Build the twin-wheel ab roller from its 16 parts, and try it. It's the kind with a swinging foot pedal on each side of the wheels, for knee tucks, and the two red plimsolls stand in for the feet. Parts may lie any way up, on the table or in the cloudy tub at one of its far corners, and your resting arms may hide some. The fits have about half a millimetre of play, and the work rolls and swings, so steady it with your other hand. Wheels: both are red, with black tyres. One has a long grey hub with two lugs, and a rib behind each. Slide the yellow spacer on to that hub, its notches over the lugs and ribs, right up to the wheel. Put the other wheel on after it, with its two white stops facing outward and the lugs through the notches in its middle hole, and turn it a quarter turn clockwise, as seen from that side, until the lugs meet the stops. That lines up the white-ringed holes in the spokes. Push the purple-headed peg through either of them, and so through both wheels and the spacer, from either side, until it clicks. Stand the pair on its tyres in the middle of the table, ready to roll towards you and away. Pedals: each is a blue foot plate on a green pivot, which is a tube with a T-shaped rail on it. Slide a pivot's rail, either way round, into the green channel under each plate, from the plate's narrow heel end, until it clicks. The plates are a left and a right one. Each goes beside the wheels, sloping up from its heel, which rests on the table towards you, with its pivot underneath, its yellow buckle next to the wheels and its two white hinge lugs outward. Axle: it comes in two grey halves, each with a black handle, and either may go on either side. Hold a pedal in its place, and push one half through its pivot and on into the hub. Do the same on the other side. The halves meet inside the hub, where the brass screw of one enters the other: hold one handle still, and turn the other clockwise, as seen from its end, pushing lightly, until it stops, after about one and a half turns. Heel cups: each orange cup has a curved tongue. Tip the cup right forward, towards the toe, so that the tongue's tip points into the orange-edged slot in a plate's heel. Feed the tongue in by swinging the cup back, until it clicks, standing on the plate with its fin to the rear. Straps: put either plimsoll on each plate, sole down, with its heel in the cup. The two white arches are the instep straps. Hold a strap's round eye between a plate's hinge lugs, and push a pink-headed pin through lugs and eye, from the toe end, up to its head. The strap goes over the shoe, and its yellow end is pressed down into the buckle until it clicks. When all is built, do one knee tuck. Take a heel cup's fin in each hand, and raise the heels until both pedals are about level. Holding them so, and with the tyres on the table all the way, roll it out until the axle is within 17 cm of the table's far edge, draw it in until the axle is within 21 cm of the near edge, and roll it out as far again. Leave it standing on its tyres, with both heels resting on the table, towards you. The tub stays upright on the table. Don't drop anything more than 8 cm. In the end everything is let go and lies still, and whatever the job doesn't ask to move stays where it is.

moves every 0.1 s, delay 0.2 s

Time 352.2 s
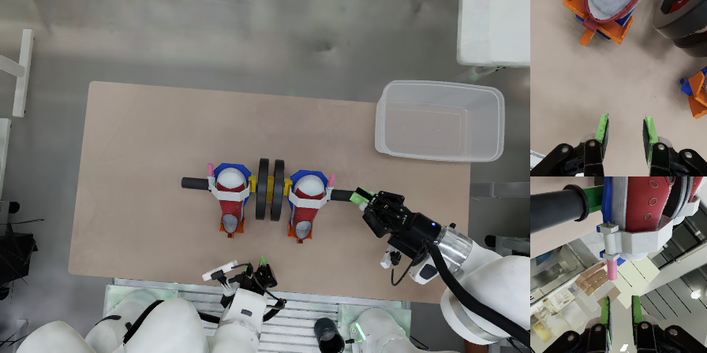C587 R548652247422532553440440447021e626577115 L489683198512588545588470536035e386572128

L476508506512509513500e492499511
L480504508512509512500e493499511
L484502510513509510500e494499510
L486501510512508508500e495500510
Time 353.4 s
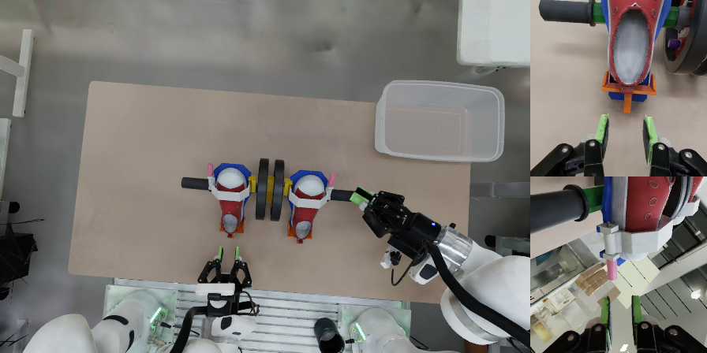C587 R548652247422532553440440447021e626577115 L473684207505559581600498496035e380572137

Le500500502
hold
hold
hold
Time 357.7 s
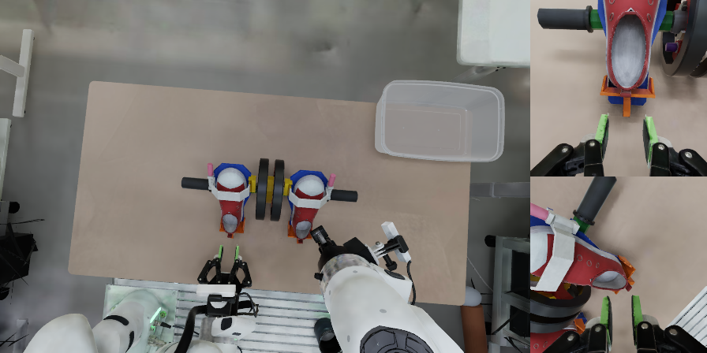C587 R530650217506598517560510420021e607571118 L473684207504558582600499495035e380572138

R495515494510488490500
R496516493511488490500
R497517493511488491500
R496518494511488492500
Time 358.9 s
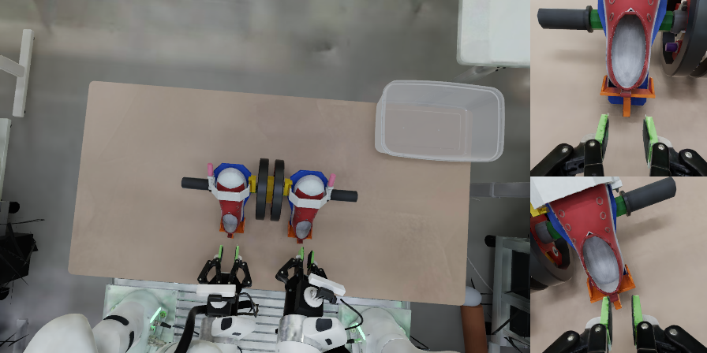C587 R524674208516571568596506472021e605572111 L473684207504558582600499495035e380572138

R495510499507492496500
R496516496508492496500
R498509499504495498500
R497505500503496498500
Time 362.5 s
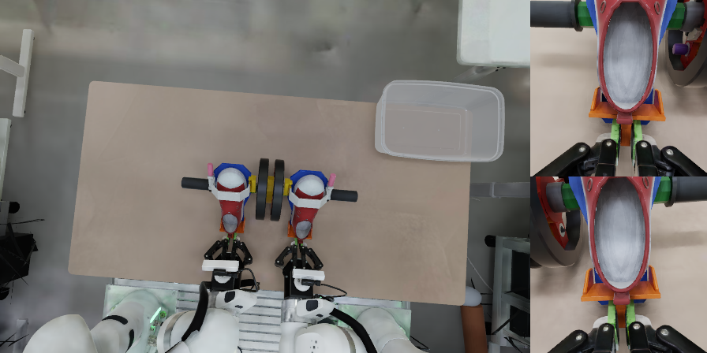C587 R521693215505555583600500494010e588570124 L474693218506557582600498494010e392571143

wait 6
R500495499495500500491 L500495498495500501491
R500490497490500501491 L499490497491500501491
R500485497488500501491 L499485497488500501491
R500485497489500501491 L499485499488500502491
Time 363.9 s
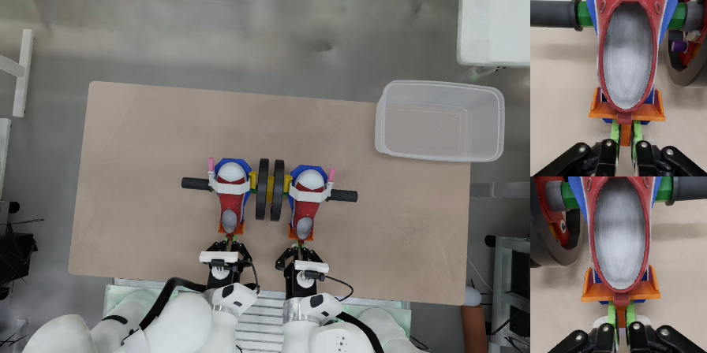C587 R522686214505573568600500494010e597570117 L474685216505575566600498495010e380572141

R500487500489500501491 L500487500488500502491
R500486500488500500491 L500487499488500501491
R500485500489500501491 L500486500489500501491
R499485501488500501491 L500486501488500502491
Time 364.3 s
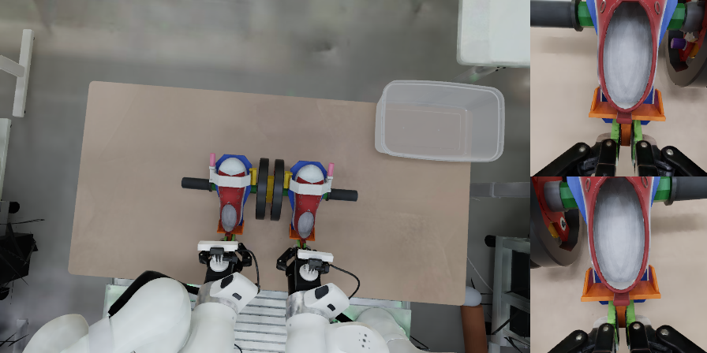C587 R522681214504584555600499494010e603571117 L474680216505585553600498495010e375573141

R500486502489499501491 L500487502488500502491
R499486502488500501491 L500488502488501502491
R499486503488500501491 L500488502488501501491
R499486504488500501491 L501487502488500501491
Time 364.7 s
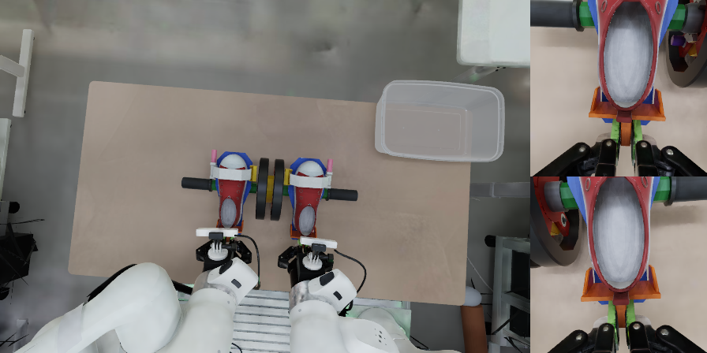C587 R522675214503592540600500494010e606571120 L473674217503592538600498495010e372573144

R499490509491500501491 L501489507490500501491
R500493512494500500491 L502493511493501502491
R500497523 L504499523496501501491
R501498532 L504501531
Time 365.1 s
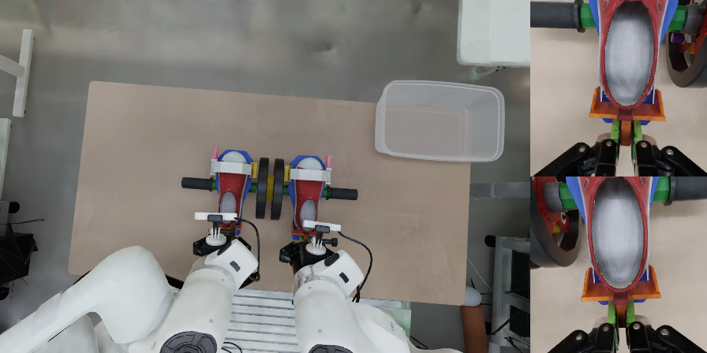C587 R522671217502596527600499494010e605570124 L473670220503597526600498495010e373573147

R501499524 L503501522
R501499524 L503500521
R501498527 L504500525
R502498537 L504500536
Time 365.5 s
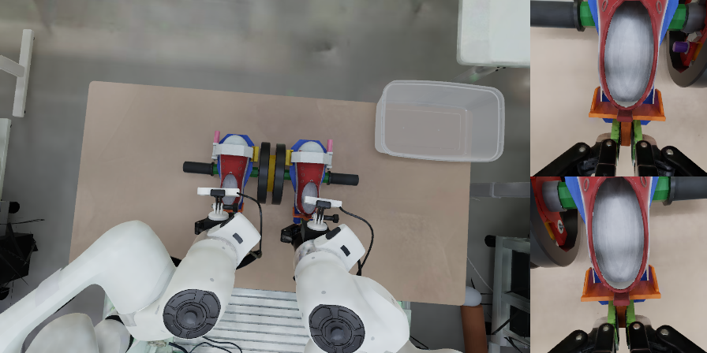C587 R523671227503596527600499494010e600570130 L474670230503597525600498495010e380572150

R501500537 L505502535
R500499529 L505501527
R500498525 L504500524
R500499522 L503500520
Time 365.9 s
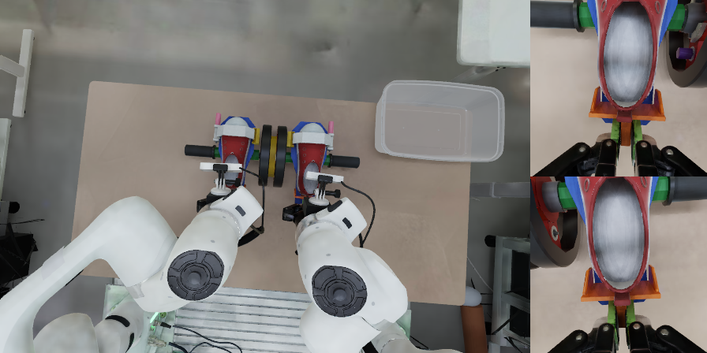C587 R523671241503596527600499494010e594570136 L475670244503597525600498495010e387572153

R500500513 L503501511
R500499510 L503501508
R500498510 L502500508
R500498513 L502500511
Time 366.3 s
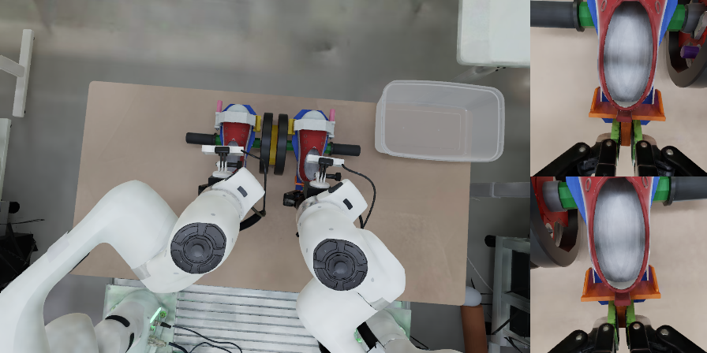C587 R524671247503596526600499494010e591570140 L475670250503597524600498495010e393572155

R499500511 L502501509
R499499509 L502501507
R500499507 L502500505
R500499508 L502500506
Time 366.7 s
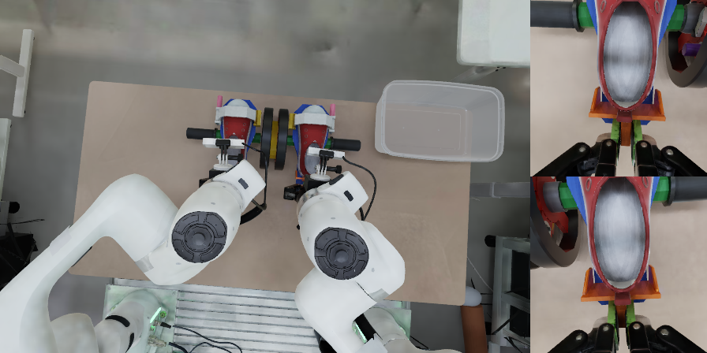C587 R524671251503596526600499494010e589571142 L475670254503597524600498495010e395573156

R500499508 L502501507
R499499506 L501501506
R499499504 L501501502
R500499502
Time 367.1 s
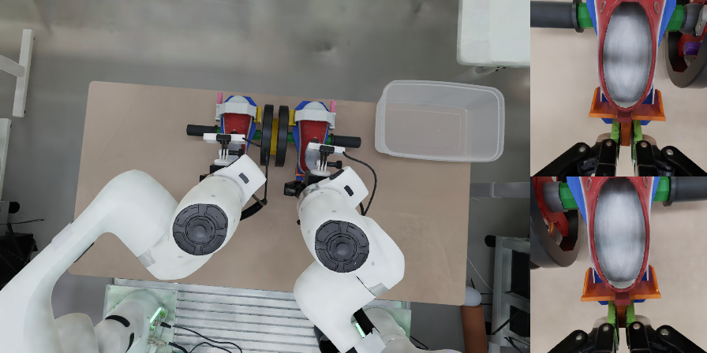C587 R524671253503596527600499494010e588571143 L476670256503597524600499495010e397573156

hold
hold
hold
hold
hold
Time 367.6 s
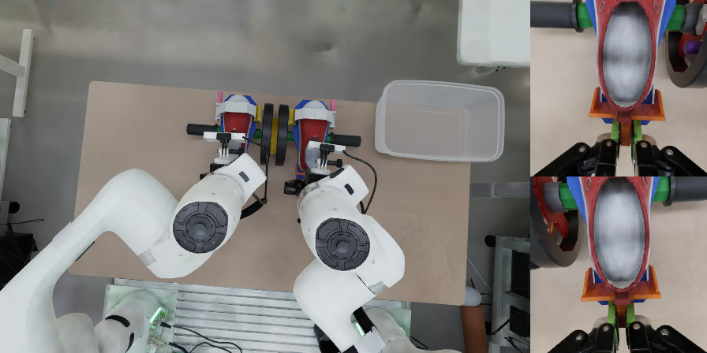C587 R524670253503596527600499494010e588571143 L476670256503597524600498495010e397573156

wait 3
R499500491 L499500491
R498500482 L499500482
R498500469 L497499470
R498499464 L496498464
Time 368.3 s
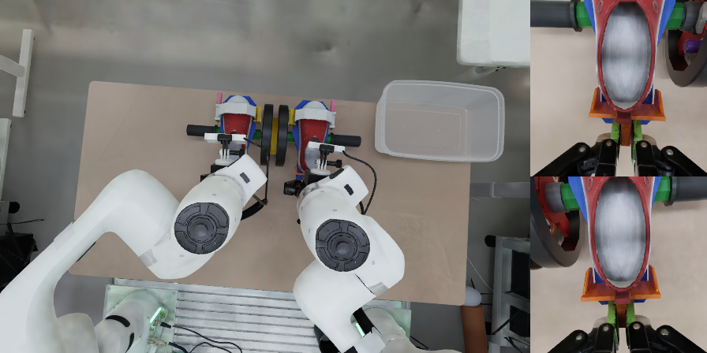C587 R523671251502596526600499494010e590571141 L476670253502597524600499495010e395573156

R498499463 L496499463
R498500464 L496500464
R498500465 L496500465
R498500465 L495499465
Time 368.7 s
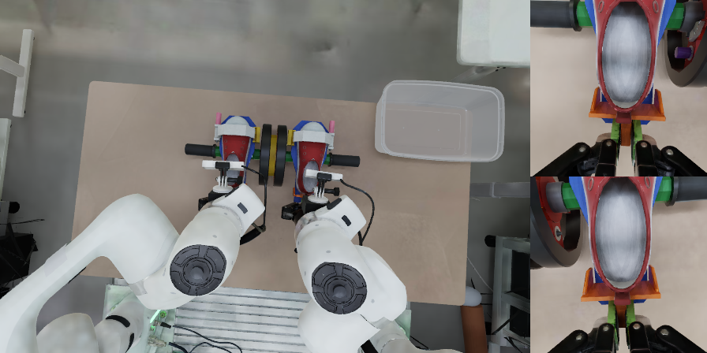C587 R522670236502596526600499494010e596570134 L475670239503597523600499495010e385572152

R499499465 L495499464
R498499465 L495499464
R498500464 L496500465
R498500465 L496499465
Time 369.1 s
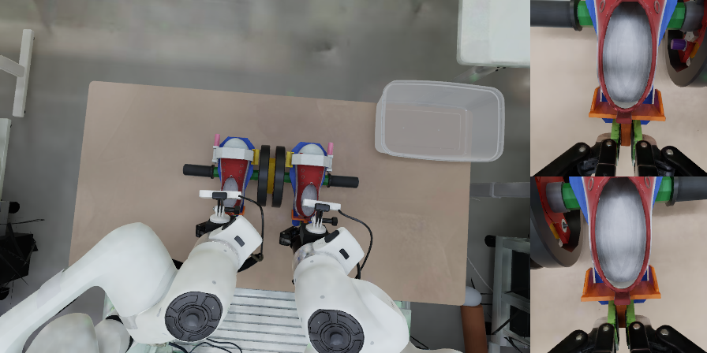C587 R522670221502596526600499494010e603570127 L474670224503597523600498495010e376573149

R498500465 L496499465
R498499465 L495499465
R498499464 L495499465
R498499468 L496500468
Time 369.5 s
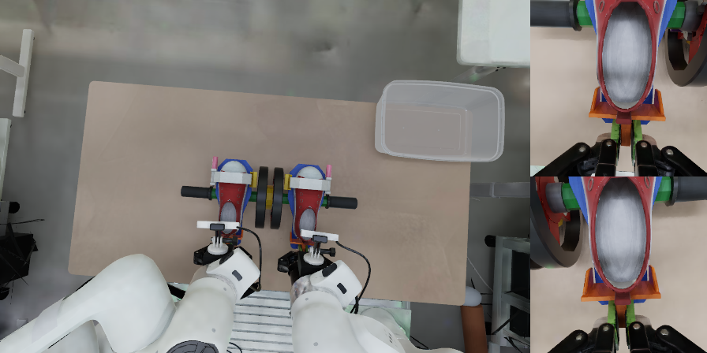C587 R521671206503596527600499494010e610572120 L473670209503597523600499495010e368574146

R499500472 L497500472
R499500478 L497499479
R500500488 L497499489
R500500490 L497499491
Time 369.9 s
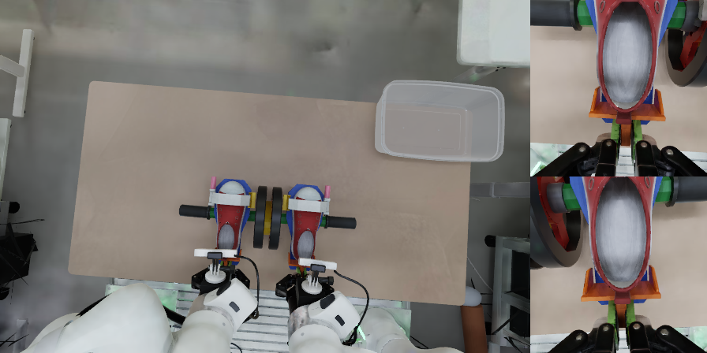C587 R520670195502596527600499494010e615573116 L473670198503597524600499495010e363576144

R500500490 L498500490
R500500487 L498499487
R500500489 L498499489
R500500492 L498499492
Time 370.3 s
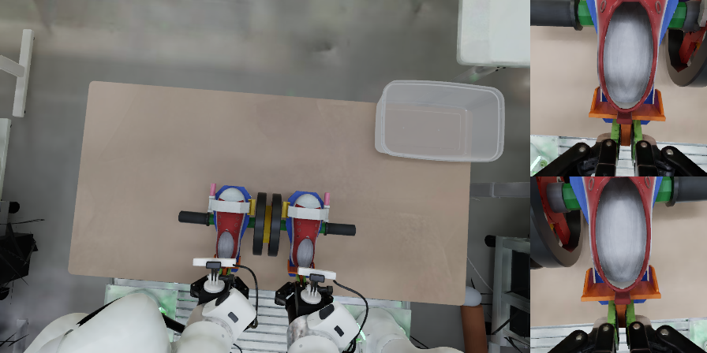C587 R520670191503596527600499494010e617574114 L472670193503597524600499495010e361576143

R500500493 L498500493
R500500492 L498500492
R500500491 L498499492
R500500493 L498499494
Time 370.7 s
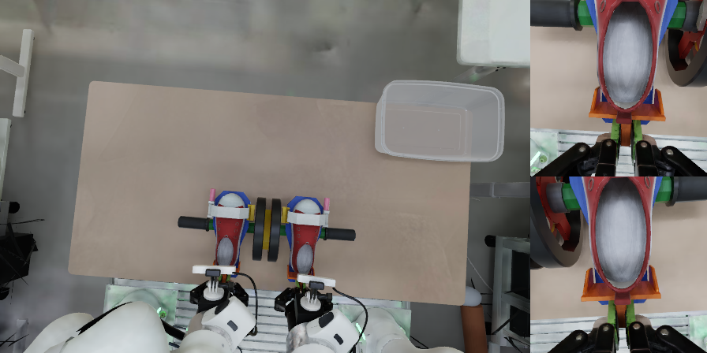C587 R520671188503596527600499494010e619575114 L472670191503597524600499495010e360577143

R500499496 L498499497
hold
hold
hold
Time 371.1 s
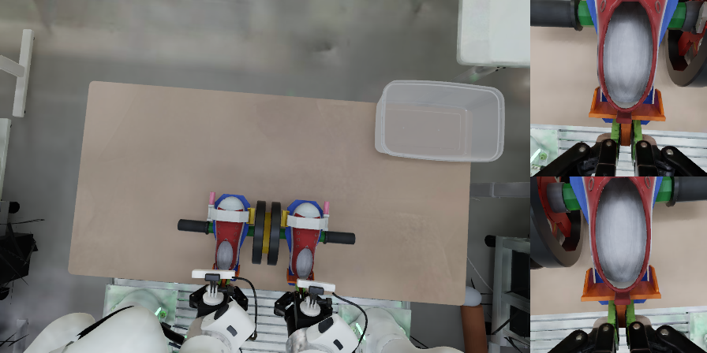C587 R520671186502596527600499494010e620575113 L472670189503597523600499495010e360577143

hold
hold
hold
hold
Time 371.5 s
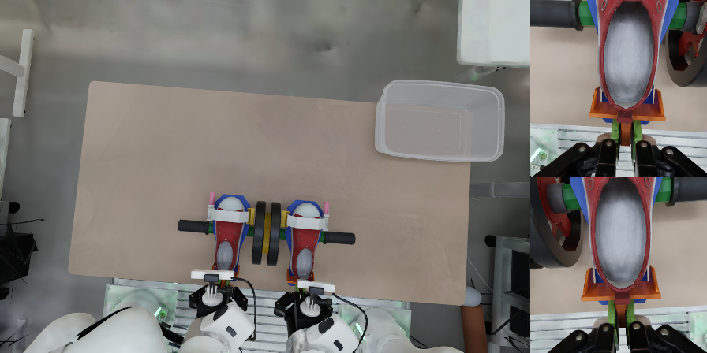C587 R520670186502596527600499494010e620575113 L472670189503597524600498495010e359577143

hold
R502501509 L501500509
R502501518 L502500519
R502501531 L504500531
R502501536 L505501536
R502500537 L505501536
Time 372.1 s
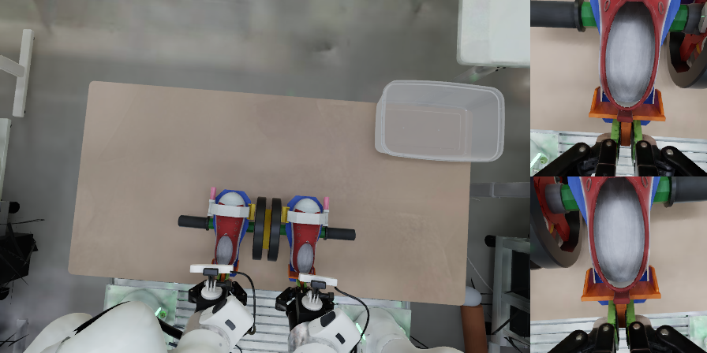C587 R520670193502596527600499494010e617574115 L472670196503597524600498495010e361577143

R502500536 L505500535
R502500535 L505500535
R502501536 L505500536
R502501536 L505501536
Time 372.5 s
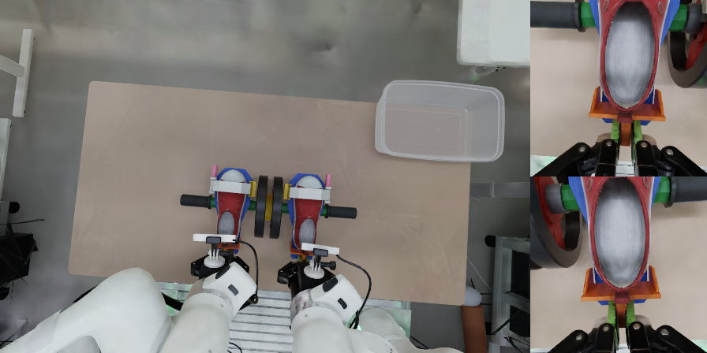C587 R521670208502596527600499494010e611572120 L473670211503597524600498495010e368574146

R502501536 L505501536
R502500535 L505501536
R502500536 L505500536
R502501536 L505500536
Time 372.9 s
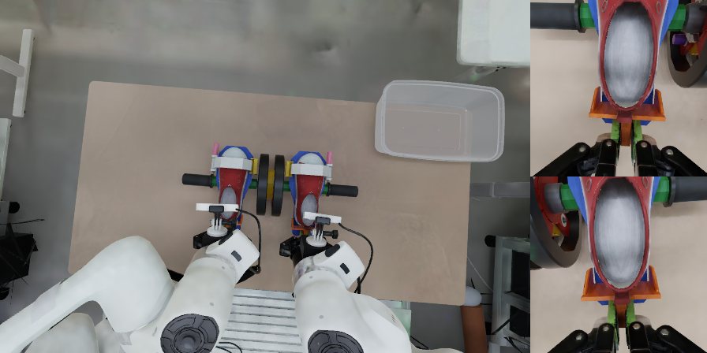C587 R522670222502596527600499494010e603570127 L473670225502597524600499495010e376573149

R502501536 L505500536
R501501535 L505501536
R501500535 L506501536
R501501535 L506500536
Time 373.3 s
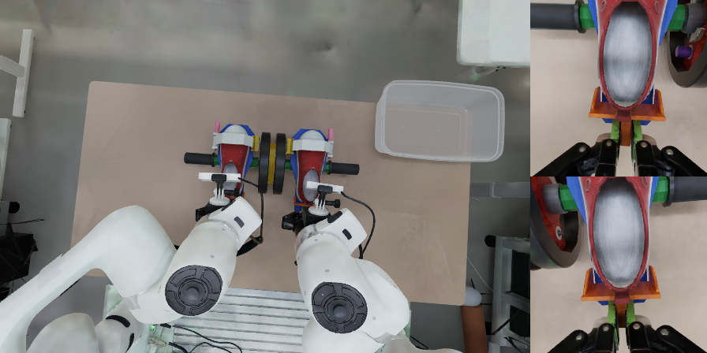C587 R523670237503596527600499494010e596570134 L474670240502597524600499495010e385572152

R502501532 L505500532
R501501528 L505500529
R501501519 L504501519
R500501512 L503501513
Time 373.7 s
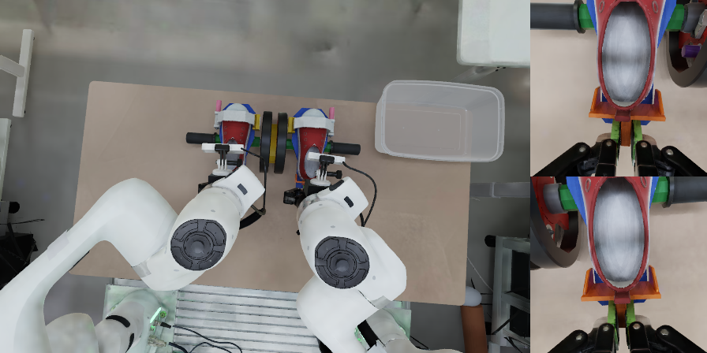C587 R524670251503596527600499494010e590570141 L475670253503597524600499495010e394572155

R500502504501499500491 L502502504502500500491
R499503501503499500491 L501502502503500500491
R500508499506500500491 L501507499506500500491
R500511496509500500491 L501510497509500499491
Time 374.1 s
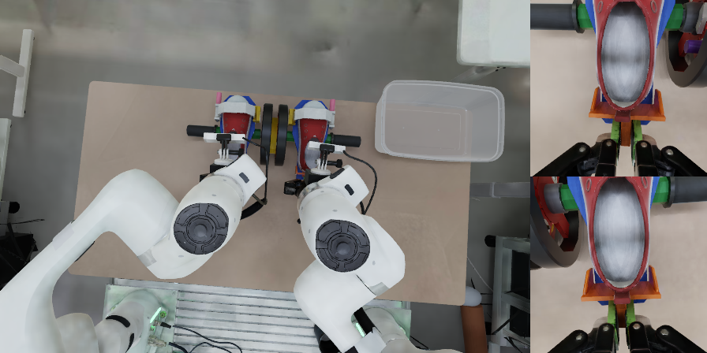C587 R524671254503596528600499494010e589571143 L476670256502597526600499495010e396573156

R500513496511500499491 L500512496512500498491
R500513496512500499491 L500513497512500498491
R500514497512500499491 L500513498512500499491
R501514498512500500491 L500513499512500499491
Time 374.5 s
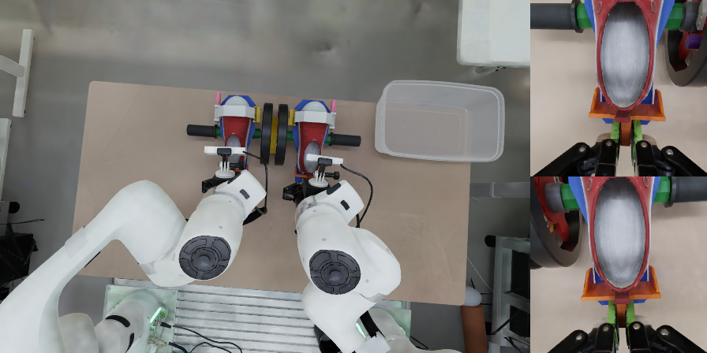C587 R523675252503591542600499494010e590570141 L476675255503592540600498495010e394572155

R502514499512500499491 L500513500512500499491
R501513500512500499491 L500513501512500499491
R500514501512500499491 L501513501512500499491
R500515501512500499491 L502514501513500499491
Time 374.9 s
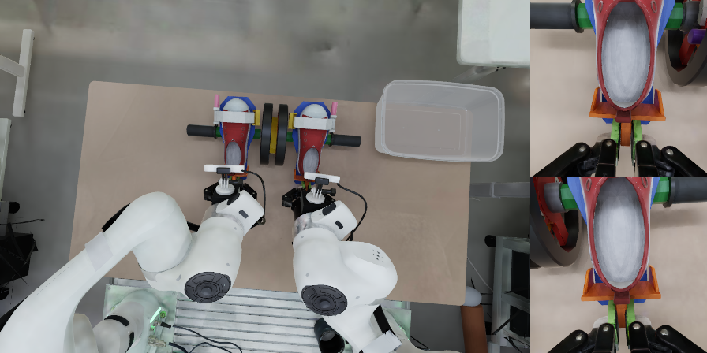C587 R524681251504582557600499494010e589570141 L475680254504584555600499495010e394572155

R500515501512500499491 L501514503512500499491
R499514502512500499491 L501514504512500499491
R500513503512500500491 L502513504511500499491
R500511503510500500491 L502511503510500499491
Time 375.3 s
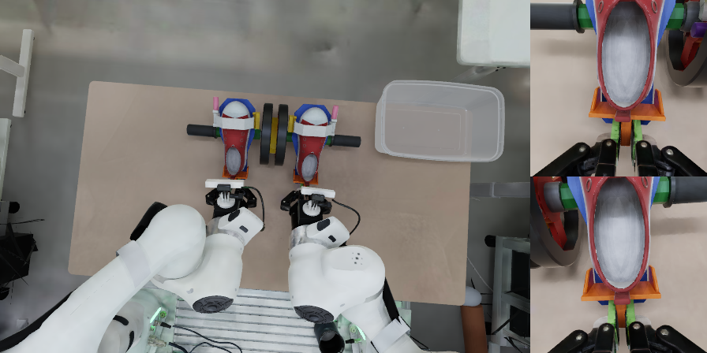C587 R524687252505571570600499494010e586571143 L475686254504573568600499495010e398573155

R500509502507500500491 L502508502508500499491
R499507501506500499491 L501507503507501499491
R500507501506499499491 L501507503506500499491
R500506501504500500491 L501506502504500500491
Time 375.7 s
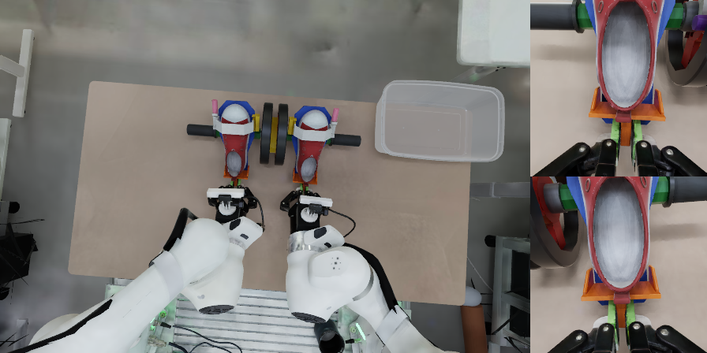C587 R524690253505562578600499494010e583572146 L476690255505564577600498494010e402573156

R500505501503500500491 L502504501503500500491
R500504501503500499491 L501502502503500500491
R499505501503500500491 L500503503503500500491
R499505500503500500491 L501504501503500500491
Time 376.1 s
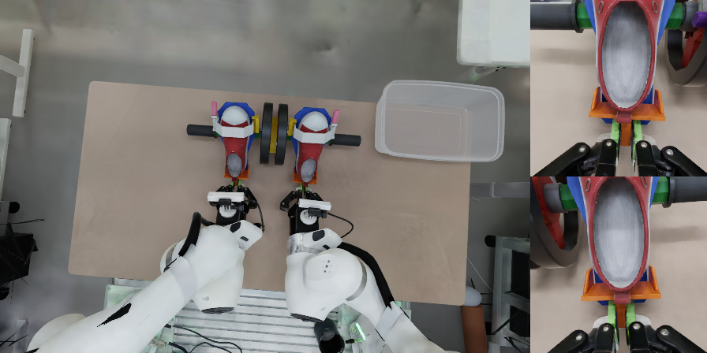C587 R524692253506557582600499494010e581573147 L476691256505560580600498495010e405574157

R500503500 L501503501
L501501501
hold
hold
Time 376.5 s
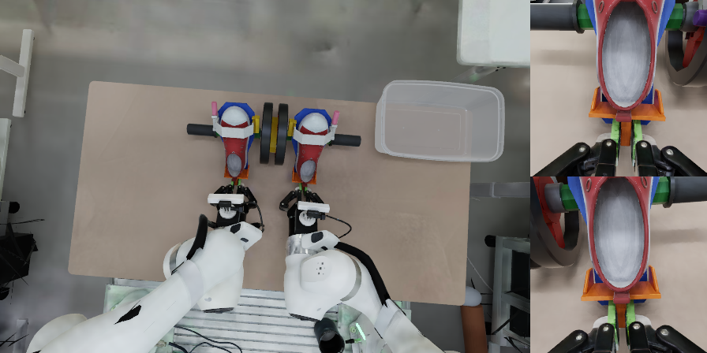C587 R524693253506555583600500494010e580573148 L476692256505558582600499495010e406574157

hold
hold
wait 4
R500500500500500500514 L500501500500500500514
R500500500500500500514 L500501500500500500514
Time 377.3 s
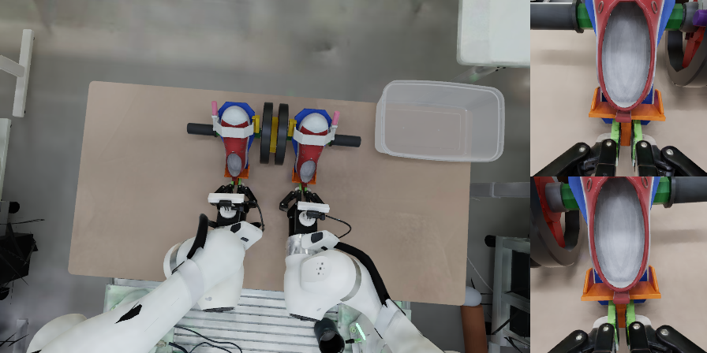C587 R524693253505555583600500494010e580573148 L476692256505558582600499495010e406574157

R500500500500500500514 L500500500500500500514
R500500500500500500505 L500500499500500500505
hold
hold
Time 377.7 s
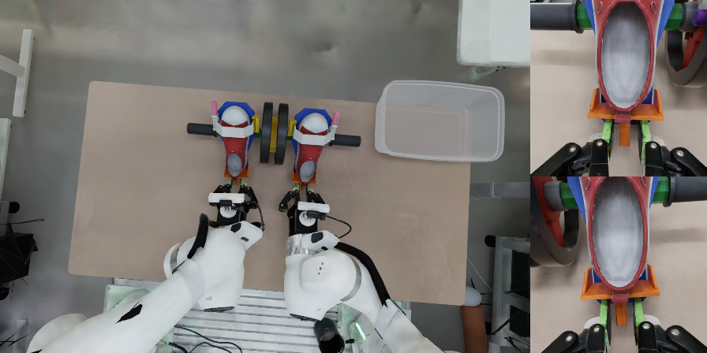C587 R524693253506555583600499494024e580573147 L476692256505558582600499494024e405574157

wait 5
R499495494 L499495494
R498491488 L499491487
R499483483 L498483484
R500479484 L497479486
R500469486 L498469488
